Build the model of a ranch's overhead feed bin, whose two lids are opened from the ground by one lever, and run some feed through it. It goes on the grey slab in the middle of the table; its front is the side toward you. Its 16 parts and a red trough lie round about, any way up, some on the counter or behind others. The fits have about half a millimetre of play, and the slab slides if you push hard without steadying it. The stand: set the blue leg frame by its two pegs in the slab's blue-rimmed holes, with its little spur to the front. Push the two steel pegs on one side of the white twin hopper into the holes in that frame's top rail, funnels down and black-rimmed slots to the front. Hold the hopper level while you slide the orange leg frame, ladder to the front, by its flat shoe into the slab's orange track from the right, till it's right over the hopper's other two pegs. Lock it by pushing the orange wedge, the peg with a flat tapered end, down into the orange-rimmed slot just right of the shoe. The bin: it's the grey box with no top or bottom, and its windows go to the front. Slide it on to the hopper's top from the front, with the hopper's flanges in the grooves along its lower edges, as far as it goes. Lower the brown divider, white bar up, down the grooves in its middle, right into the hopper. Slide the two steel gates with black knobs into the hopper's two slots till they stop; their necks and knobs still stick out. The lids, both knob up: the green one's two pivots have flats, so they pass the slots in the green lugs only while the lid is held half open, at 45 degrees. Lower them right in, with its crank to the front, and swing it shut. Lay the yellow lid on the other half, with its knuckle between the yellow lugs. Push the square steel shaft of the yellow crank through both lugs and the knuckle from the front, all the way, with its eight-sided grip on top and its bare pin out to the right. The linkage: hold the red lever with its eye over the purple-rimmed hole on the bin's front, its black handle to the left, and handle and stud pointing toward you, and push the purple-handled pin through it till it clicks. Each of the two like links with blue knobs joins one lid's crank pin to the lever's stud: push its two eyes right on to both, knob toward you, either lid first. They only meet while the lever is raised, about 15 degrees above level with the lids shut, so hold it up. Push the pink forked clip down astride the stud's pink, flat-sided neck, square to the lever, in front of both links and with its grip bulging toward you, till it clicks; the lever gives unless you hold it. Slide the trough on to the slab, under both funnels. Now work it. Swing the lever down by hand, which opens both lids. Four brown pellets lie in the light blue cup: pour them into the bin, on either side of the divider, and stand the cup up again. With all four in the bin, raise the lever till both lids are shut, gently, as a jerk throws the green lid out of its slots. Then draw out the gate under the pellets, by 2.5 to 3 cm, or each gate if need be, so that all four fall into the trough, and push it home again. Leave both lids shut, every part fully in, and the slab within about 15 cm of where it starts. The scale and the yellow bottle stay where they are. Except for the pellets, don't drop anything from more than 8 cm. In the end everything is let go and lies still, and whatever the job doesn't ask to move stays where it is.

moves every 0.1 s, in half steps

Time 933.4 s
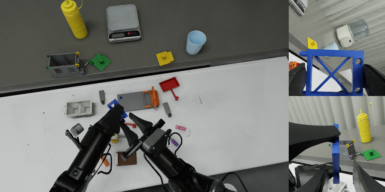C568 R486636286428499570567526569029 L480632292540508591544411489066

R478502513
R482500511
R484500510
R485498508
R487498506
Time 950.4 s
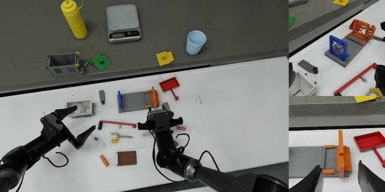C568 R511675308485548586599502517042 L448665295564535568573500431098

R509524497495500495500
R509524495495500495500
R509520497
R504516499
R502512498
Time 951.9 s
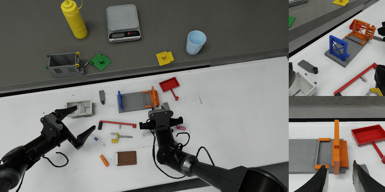C568 R513682310486551585599499517029 L448665295564535568573500431098

R488506524
R490502523
R491500521
R491500521
R493494517
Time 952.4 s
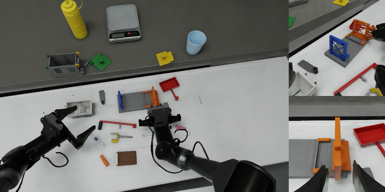C568 R512686314486551585599499517029 L448665295564535568573500431098

R493494517
R493494517
R493492517
R494492515
R494492515
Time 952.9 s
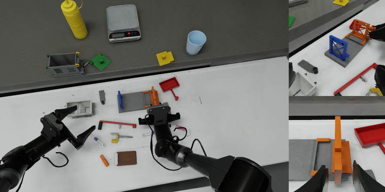C568 R512688316486552585599499517029 L448665295564535568573500431098

R494488513503502505500
R494486511503502505500
R494482509503502505500
R495484507503502505500
R495484507503502505500
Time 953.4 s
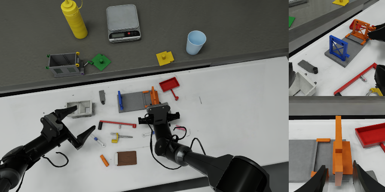C568 R511689316486552584599499517029 L448665295564535568573500431098

R495482507505502505500
R497486506
R499488504
R499490504
R500492502
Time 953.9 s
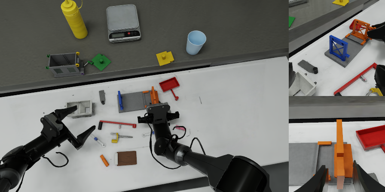C568 R511688317486551585599500516029 L448665295564535568573500431098

R502492502
R500494500
hold
hold
R500498500500498500472
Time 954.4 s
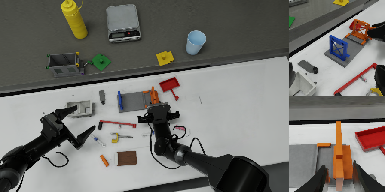C568 R511687317486550586599500516022 L448665295564535568573500431098

R500498500500498500472
R500498498500500500486
R502500498498500500493
R502502498498500500493
R500502498498500500493
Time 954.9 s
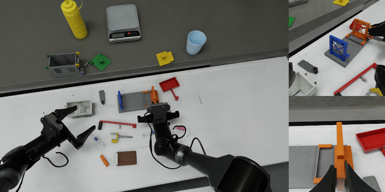C568 R510686318485549586599501516008 L448665295564535568573500431098

hold
hold
hold
hold
hold
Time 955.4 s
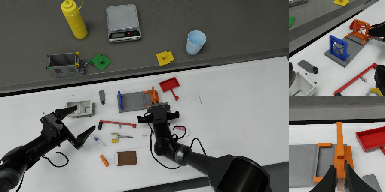C568 R511687317486550585599501516008 L448665295564535568573500431098

hold
R500492500 L491504505501490504493
R500482500 L480508509501478508493
R502472500 L470512513502466514488
R500464500 L467514517503462519491
R521468493 L465516519500460522487
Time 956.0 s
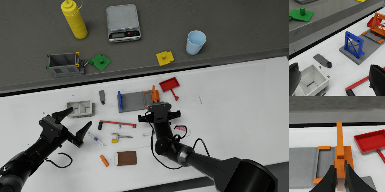C568 R511684317486551585599500516008 L444666296551538577583504444083

R541474486 L463514518500460524491
R560486479500498498493 L461514516496460526487
R569498477 L461514514492460525491
R545502483 L461514514486462522487
R520504491 L462514512484462522490
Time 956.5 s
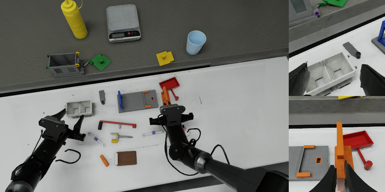C568 R522678313486550586599500516008 L434670299516549586595516473059

R503506496 L463508516481464517486
R500510498 L464500523479466515491
R500510498 L466494525477470506488
R500510498 L468494523475472502491
R500510498 L468500521474474496500
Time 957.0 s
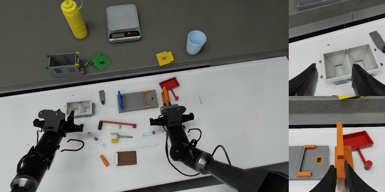C568 R522678313485550586599500517008 L426672302492563577599517496040

R502508500 L467506519473474492500
R502506500 L477504515481484495500
R502506500 L482506511481492493500
R500506500 L480506511481494491500
R500506500 L478506513481494491500
